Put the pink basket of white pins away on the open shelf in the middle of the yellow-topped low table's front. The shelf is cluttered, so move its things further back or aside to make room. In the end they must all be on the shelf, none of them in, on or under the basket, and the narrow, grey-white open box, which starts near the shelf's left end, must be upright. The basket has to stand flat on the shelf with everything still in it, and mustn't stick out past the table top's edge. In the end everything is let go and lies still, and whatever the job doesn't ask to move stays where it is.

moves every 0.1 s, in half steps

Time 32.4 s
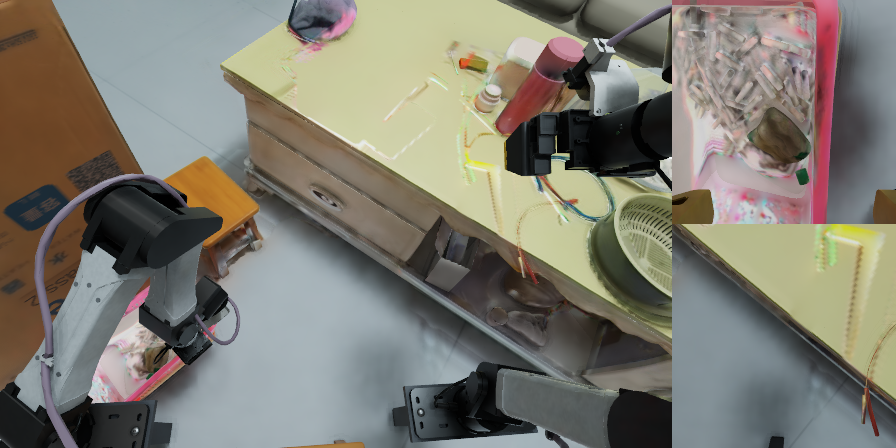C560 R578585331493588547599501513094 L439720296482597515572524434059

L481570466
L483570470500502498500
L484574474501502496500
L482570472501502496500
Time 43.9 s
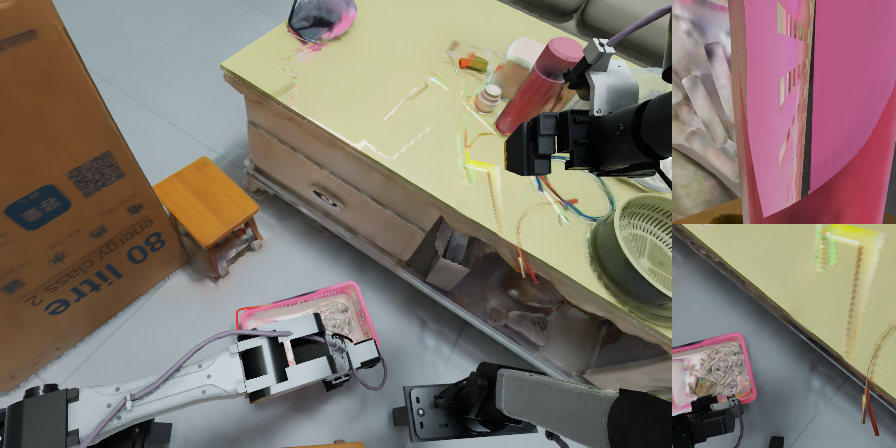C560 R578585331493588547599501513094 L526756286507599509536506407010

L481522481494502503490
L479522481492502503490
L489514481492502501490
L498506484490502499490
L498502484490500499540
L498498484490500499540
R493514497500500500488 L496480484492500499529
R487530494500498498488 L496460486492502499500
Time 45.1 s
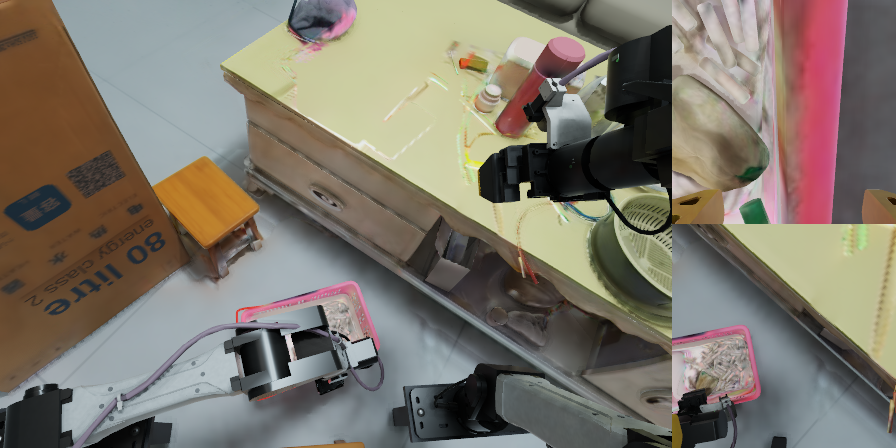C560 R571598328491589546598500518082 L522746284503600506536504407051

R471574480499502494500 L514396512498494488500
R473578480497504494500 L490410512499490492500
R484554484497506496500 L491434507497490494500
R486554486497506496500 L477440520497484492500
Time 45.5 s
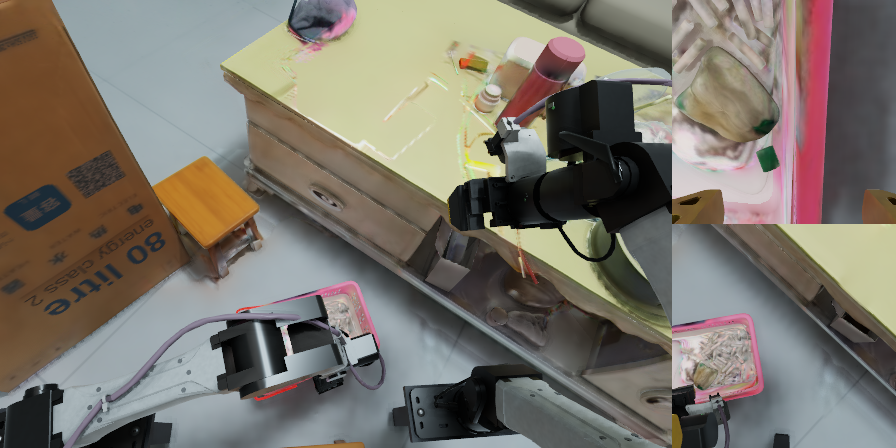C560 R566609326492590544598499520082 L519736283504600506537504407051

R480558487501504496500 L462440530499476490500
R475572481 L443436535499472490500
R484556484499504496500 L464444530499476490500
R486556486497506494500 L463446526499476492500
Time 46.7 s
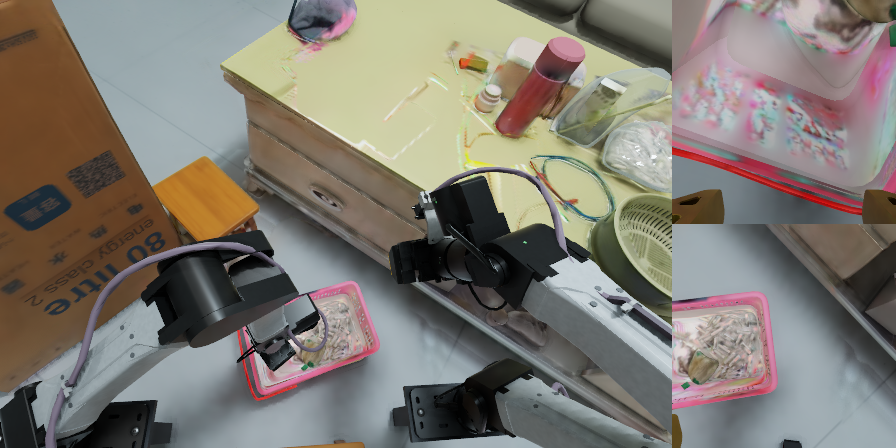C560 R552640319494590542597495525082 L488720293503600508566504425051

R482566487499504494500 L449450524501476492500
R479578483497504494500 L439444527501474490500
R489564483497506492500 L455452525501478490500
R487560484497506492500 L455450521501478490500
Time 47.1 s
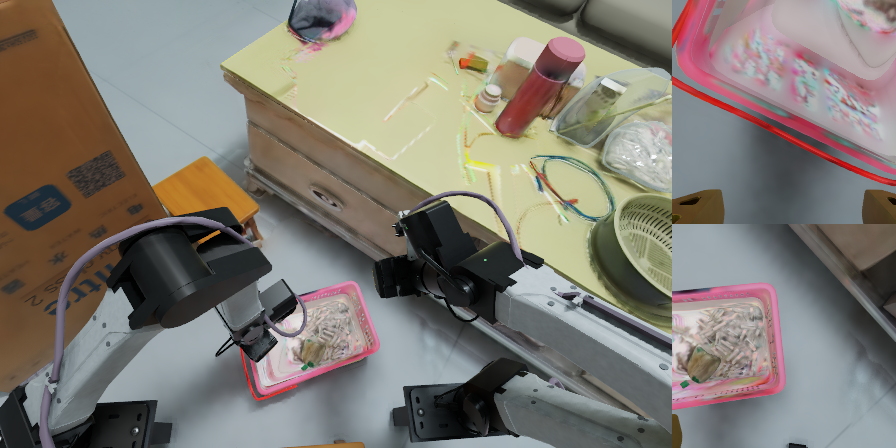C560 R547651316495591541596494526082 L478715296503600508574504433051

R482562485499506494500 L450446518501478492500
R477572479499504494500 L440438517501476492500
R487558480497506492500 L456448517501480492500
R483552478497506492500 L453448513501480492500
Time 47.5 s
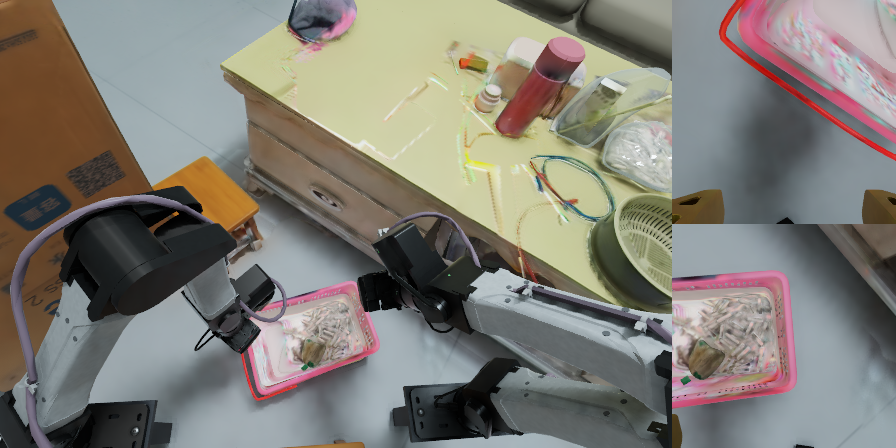C560 R542661314495592540596493528082 L468708299503600509582503443051

R470550478501506494500 L445448508499480492500
R461558471501506494500 L432442508499476492500
R478548475501508494500 L453452509499482492500
R478544477501510494500 L453452507499484492500
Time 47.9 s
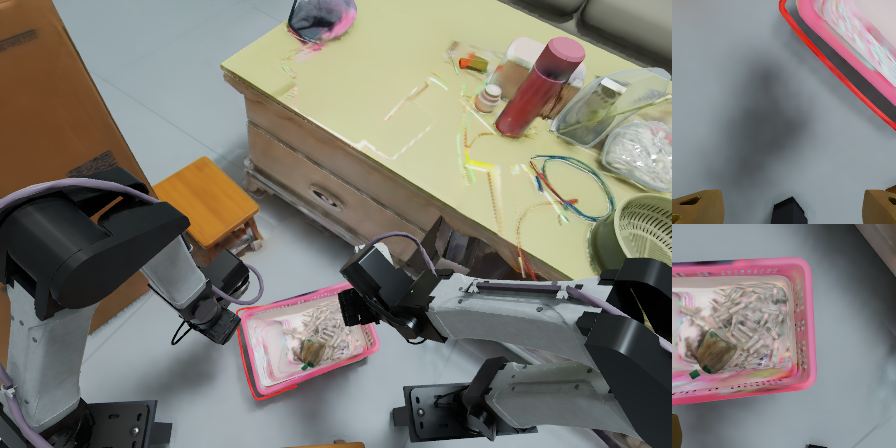C560 R535669309496592539595491530082 L458701301502600509588503453051

R470544476501508494500 L446450504499484492500
R457552472501506494500 L434442506499480492500
R463534485504508497500 L452454505501484492500
R452528491508508501500 L455456507501486492500
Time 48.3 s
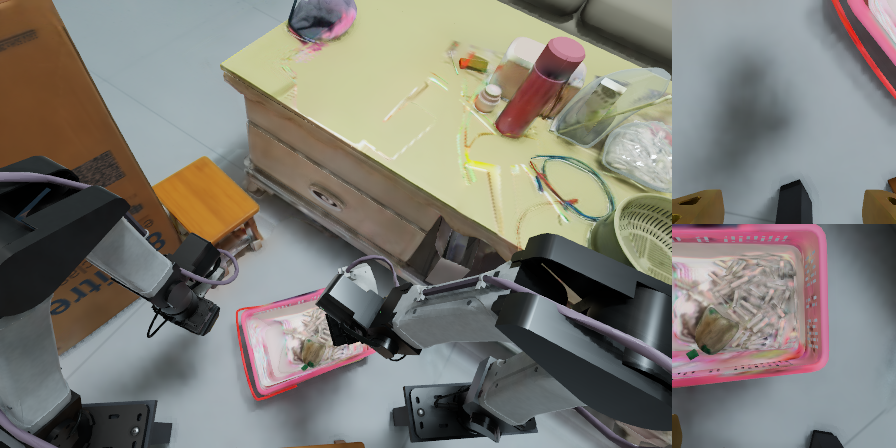C560 R531679302501594535594487532082 L448694303502600509593502464051

R439528495510508502500 L446454502499484492500
R431538488509506503500 L434446504501480492500
R448528494507508503500 L452456505503486491500
R446528492507508503500 L454458505503486491500
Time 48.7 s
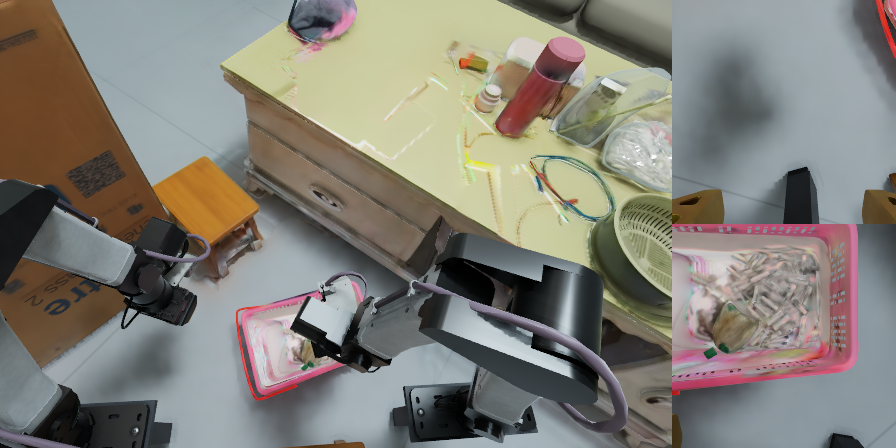C560 R523685299502594535594486532082 L438687304501600508597501474051

R438532489509506503500 L445456500501484492500
R429542482506504501500 L434448504501480492500
R446530490507504503500 L455458507505486491500
R446532490507506503500 L470466513507492491500
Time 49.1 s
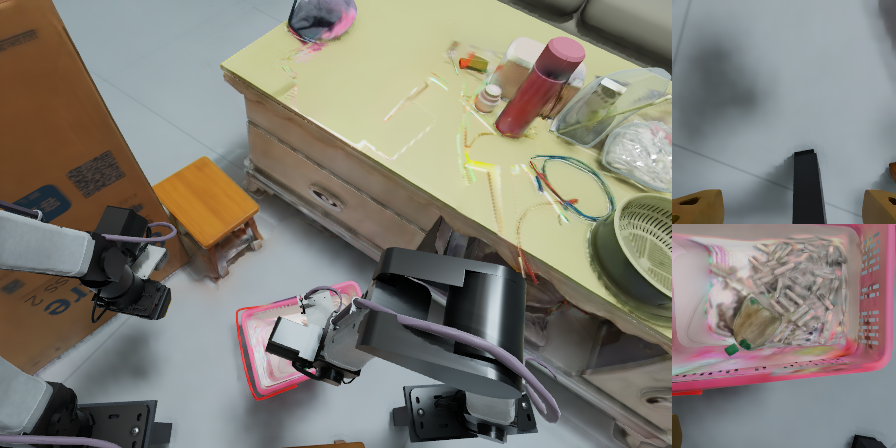C560 R514692294502594535593485533082 L428682303501600506599500486051

R441538486506504501500 L478468515507494491500
R428548480506502501500 L474466516507492493500
R448534488506504501500 L483470521509494493500
R449534485506504501500 L493478519509498495500
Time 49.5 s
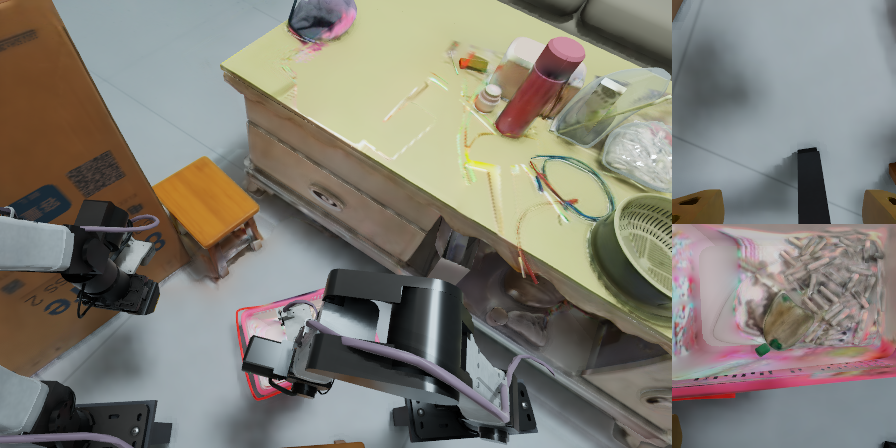C560 R505699291502594535593486534082 L423679304502600506599499489051

R447540484506504499500 L502484516507500493500
R436550475506502499500 L504484514507500493500
R453536483506502499500 L504484514507500495500
R453536485506502501500 L502486514507498495500
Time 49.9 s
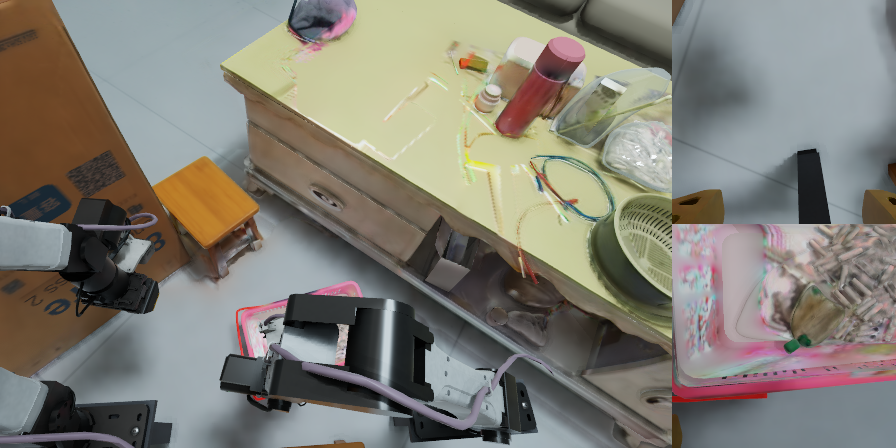C560 R497706286503594535592484535082 L423678304503600507599498489051

R447542482 L502488512505498495500
R438552475506500499500 L503494506
R455538480 L503496504
R457534486
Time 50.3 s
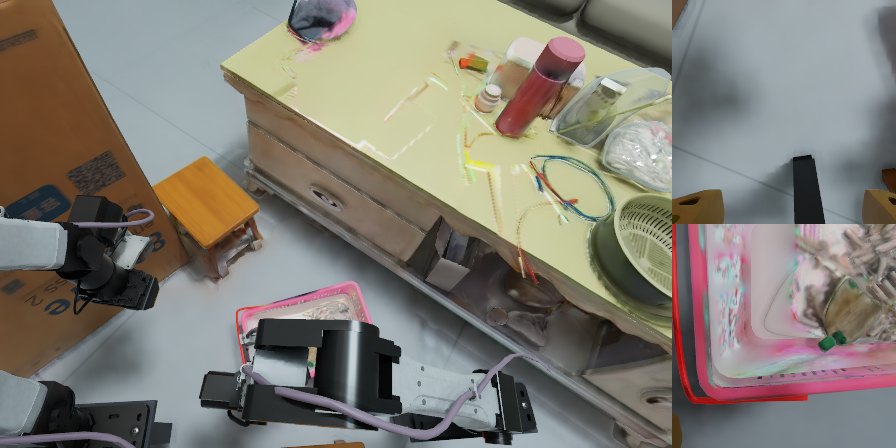C560 R489713282503594535592483537082 L424677305504600508599496490051

R458532488504502499500
R457536486
R463532485
R472528488
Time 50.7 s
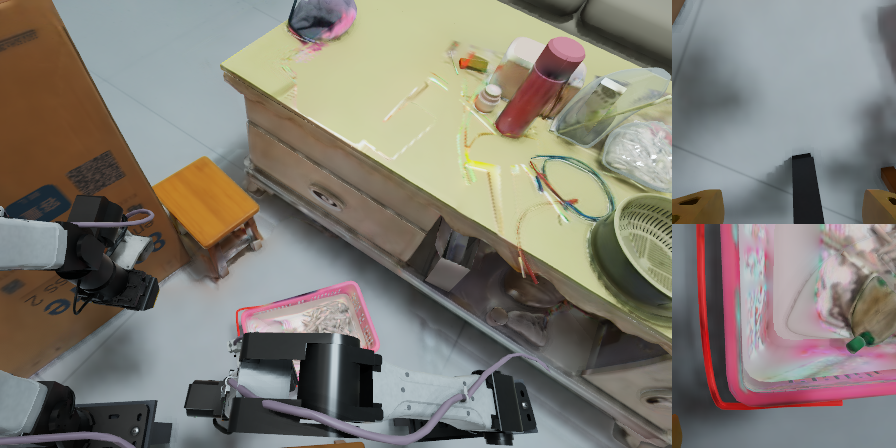C560 R483718279504594535591483537082 L424677305505600508599496490051

R476522491
R481518493
R483516492
R483516492504500499500
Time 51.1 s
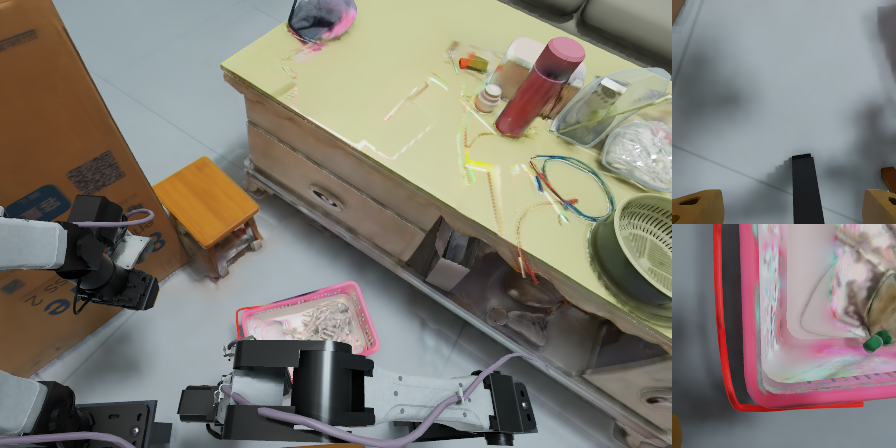C560 R481721278504594535592483536082 L424677305505600508599496490051

R485518494
R483518494
R487516496
R491512497
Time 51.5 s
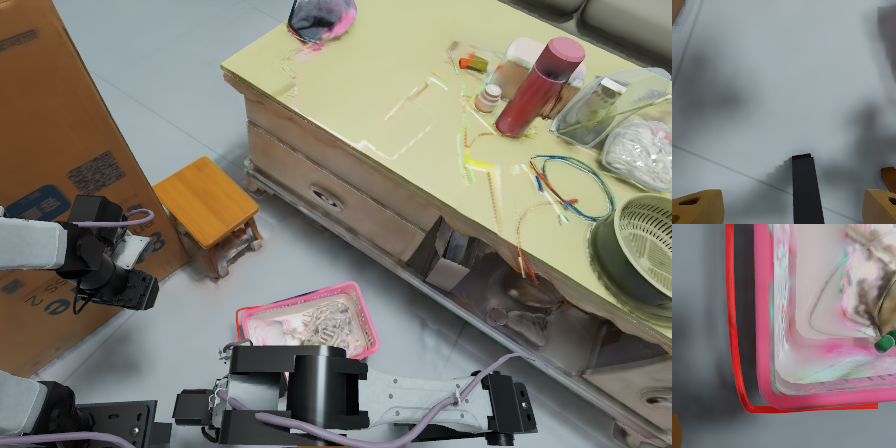C560 R479722277504594535591483537082 L424677305505600508599496490051

R494508499
R496506501
R496506501
R496508501
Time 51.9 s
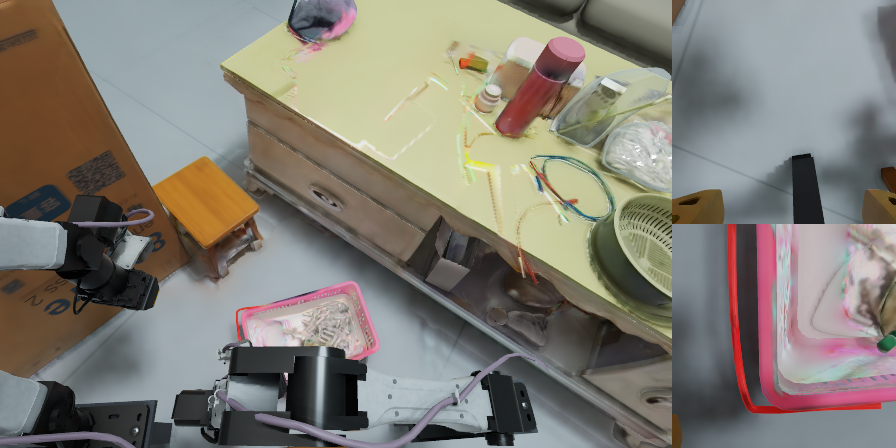C560 R479723277504594535591483537082 L424677305505600508599496490051

R498506500
hold
hold
R499498504
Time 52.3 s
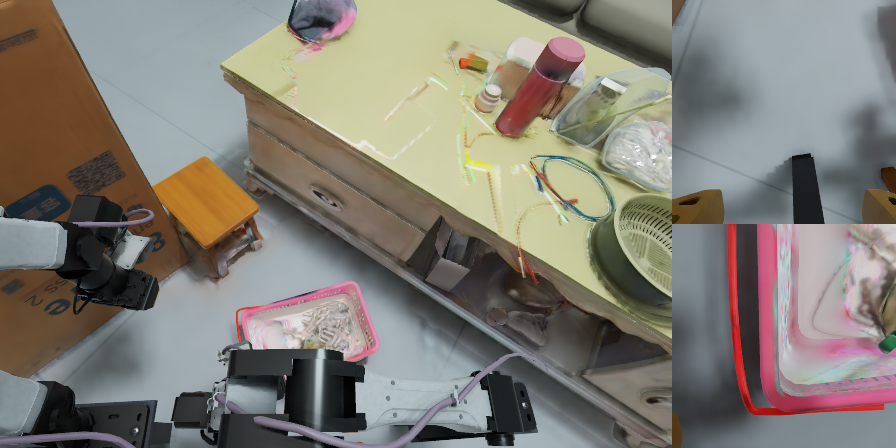C560 R478723277504593536591482536082 L424677305505600508599496490051

R498500502
hold
hold
hold
hold
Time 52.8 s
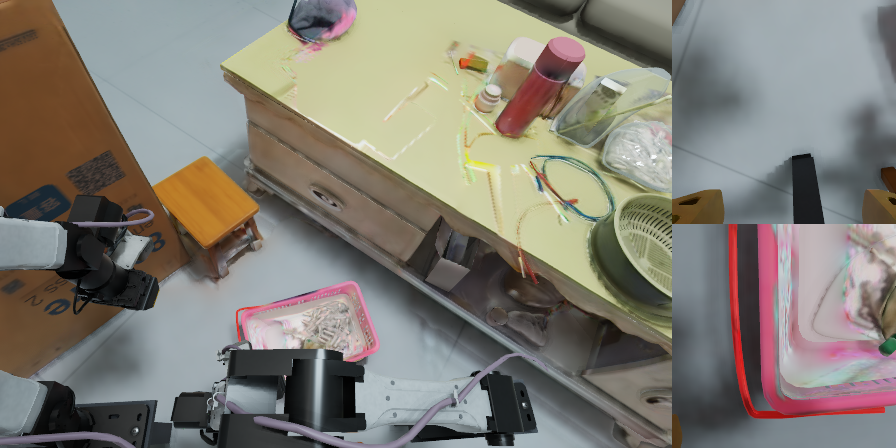C560 R478723277504593537592482536082 L424677305505600508599496490051

R494520511497502492480
R485542524494502487480
R479562535494504485491
R480572545491504481500
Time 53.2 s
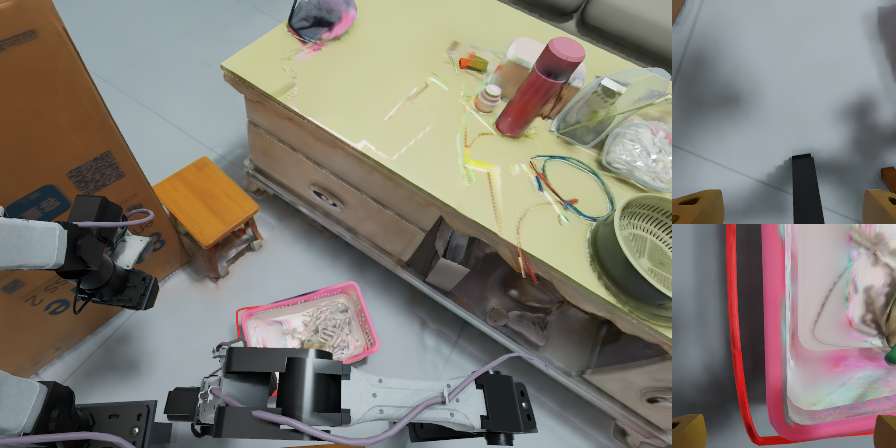C560 R476730280512592536590474535063 L424677305505600508599496490051

R484562539490504485500
R491566532491500493500
R498566527491500497500
R505560521493498497500
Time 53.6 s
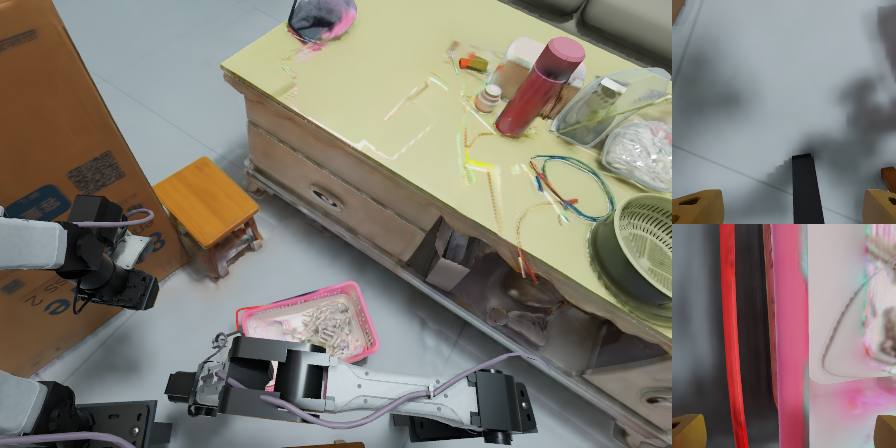C560 R475742286517592534590471533063 L424677305505600508599496490051

R513554520493498497500
R509544519494498499500
R503538518494498501500
R500532516
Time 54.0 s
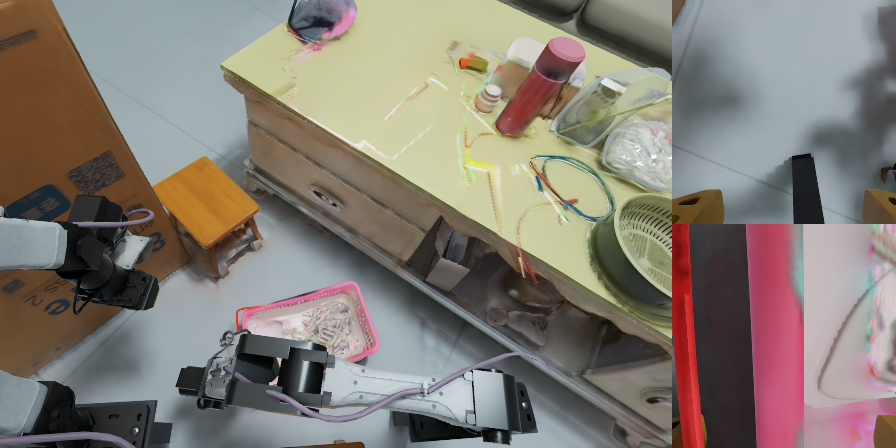C560 R478749288520592534589468534063 L424677305505600508599496490051

R498526512
R497518509
R495516509
R496516511
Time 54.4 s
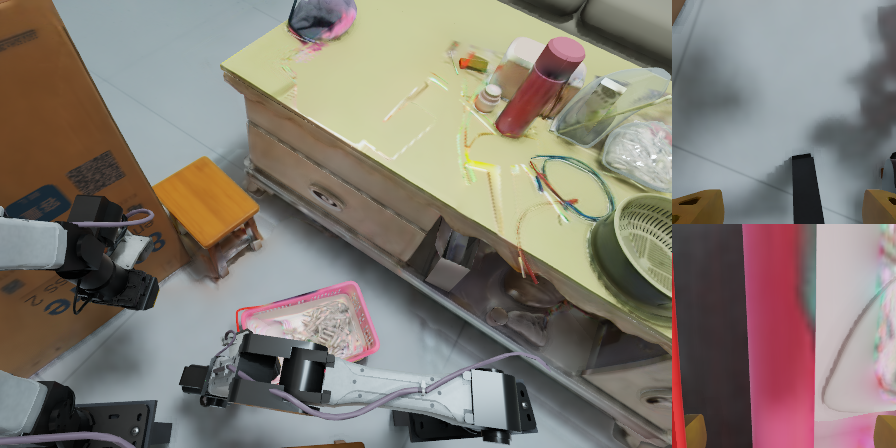C560 R478752289520592534588469535063 L424677305505600508599496490051

R498518512
R502520512
R499518510
R497512507
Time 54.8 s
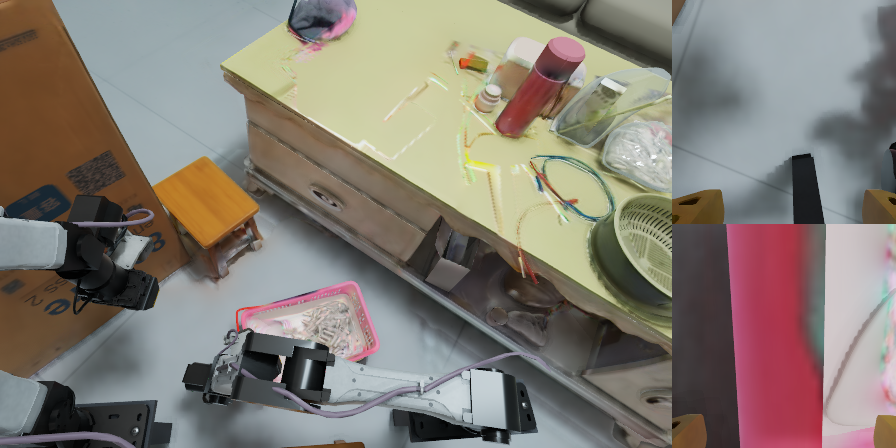C560 R479755290520592533588469535063 L424677305505600508599496490051

R495506507
R495502505
R495502505
R495502505
R497502505
R497502505
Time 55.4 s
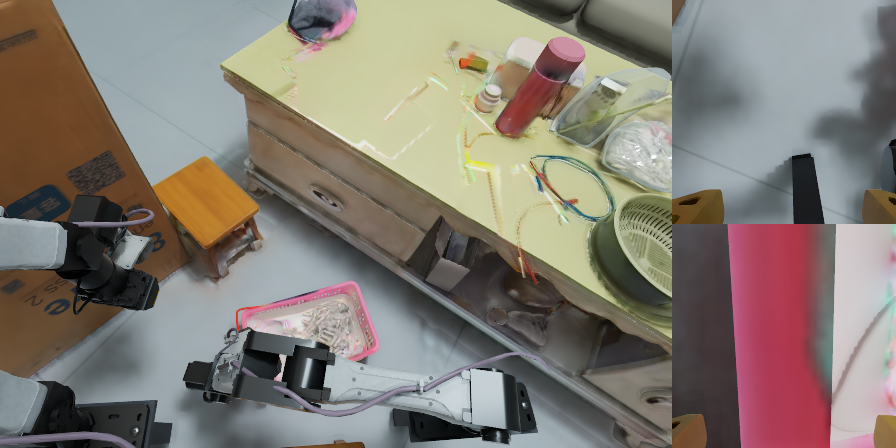C560 R479755290519592533589469535063 L424677305505600508599496490051

hold
hold
hold
hold
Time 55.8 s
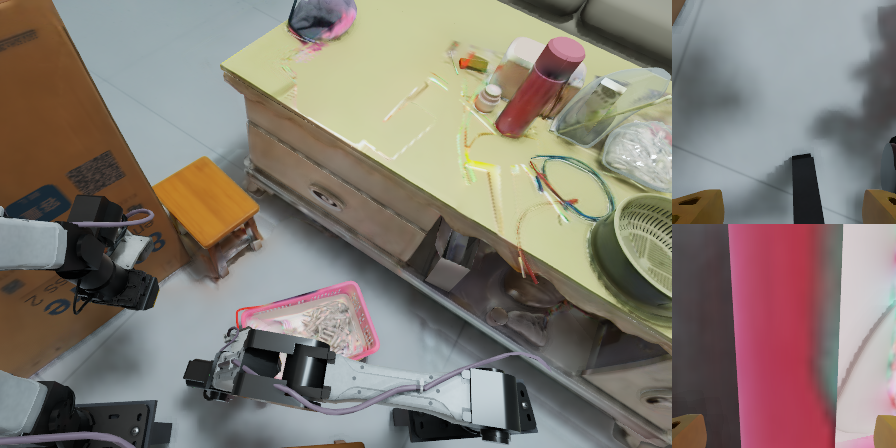C560 R479756290519593532589470535063 L424677305505600508599496490051

hold
hold
R500498500500502500460
R500498500500502500460
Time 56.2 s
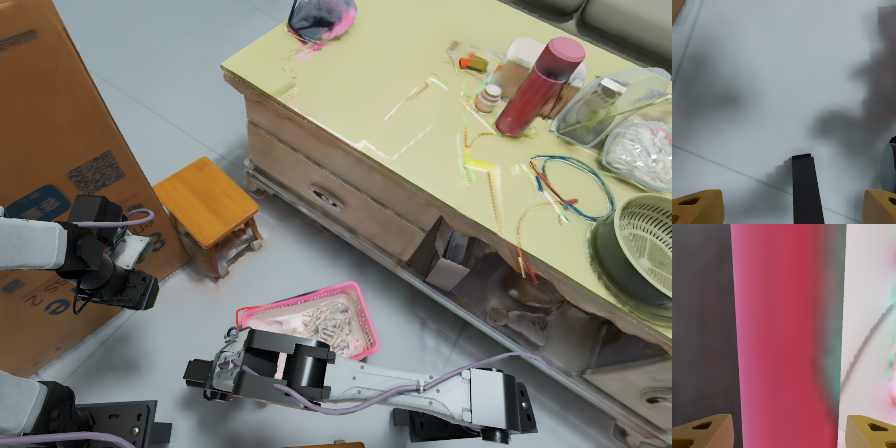C560 R478756290519593532589470535033 L424677305505600508599496490051

R498500500500502500460
R498500500500500502476
R502498502502500500489
R511498504503500495490
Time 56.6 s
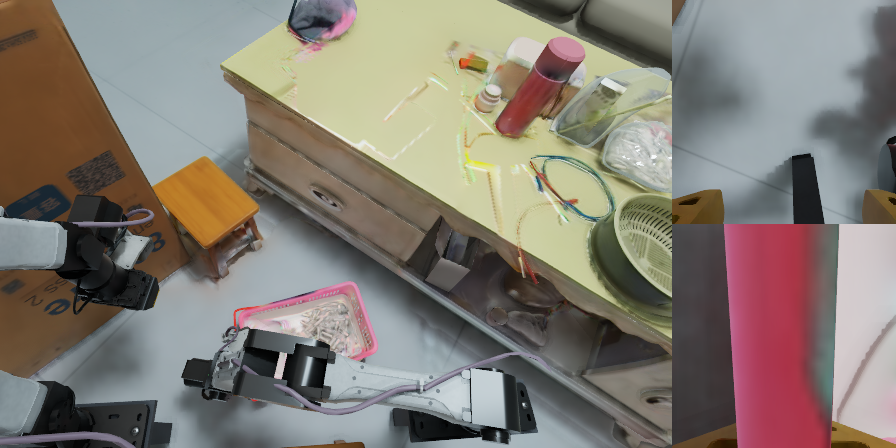C560 R476756290516594530590474535010 L424677305505600508599496490051

R513498504503498495490
R512476510507498495490
R511456517511496494490
R509436521513496494490
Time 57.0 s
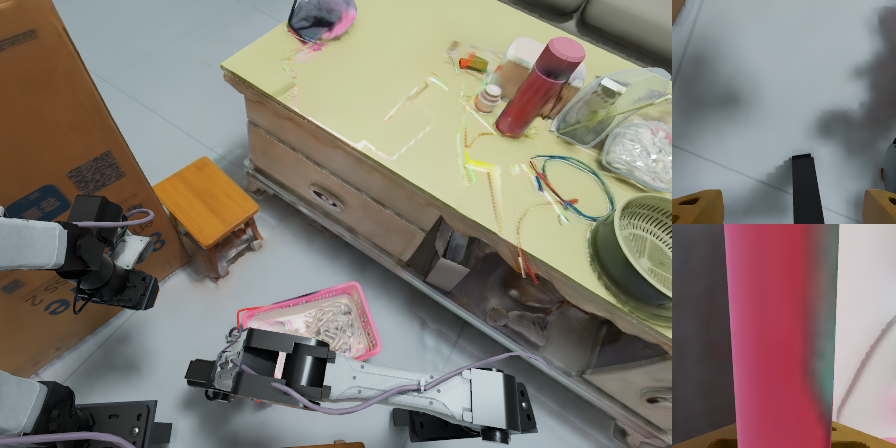C560 R480756289519594530589471535010 L424677305505600508599496490051

R494414525514498498490
R495398537515508504490
R505388548516518510490
R537382555513528508490
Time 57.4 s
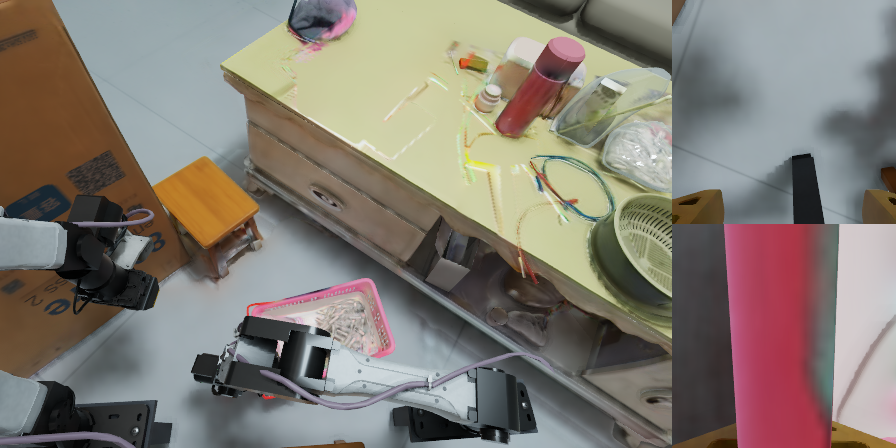C560 R486746291521593529591470530010 L424677305505600508599496490051

R569384556510534502490
R591390553510536499490
R594394551508534501490
R577406543509528503490
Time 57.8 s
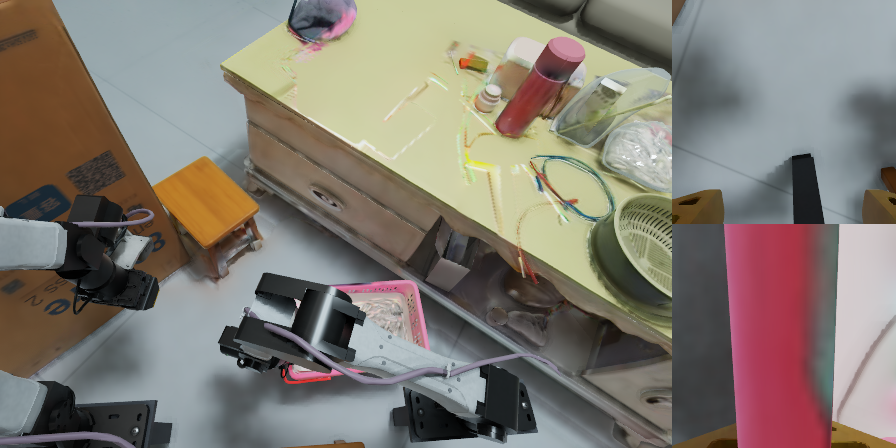C560 R504731298529593524594468511010 L424677305505600508599496490051

R564416537509524503490
R556428534509520503490
R538444525506512501490
R544446526506512499490
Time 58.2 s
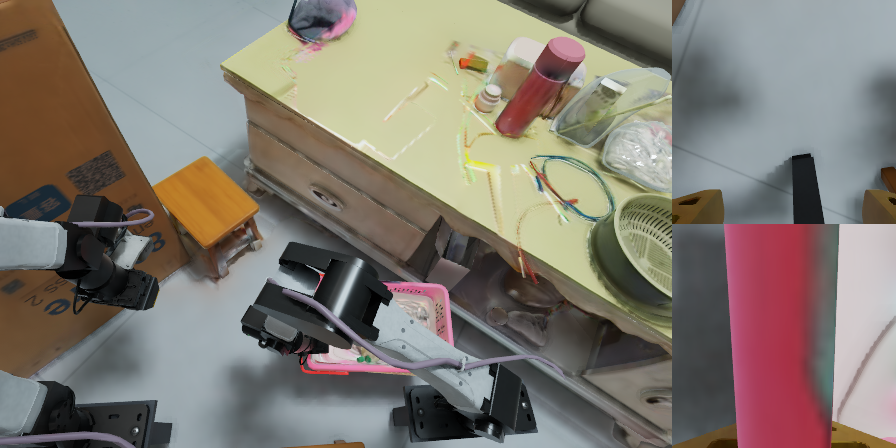C560 R515724302531593521595468499010 L424677305505600508599496490051

R552446527506514499490
R567440528506516499490
R552450527506512499490
R554456522508510499490
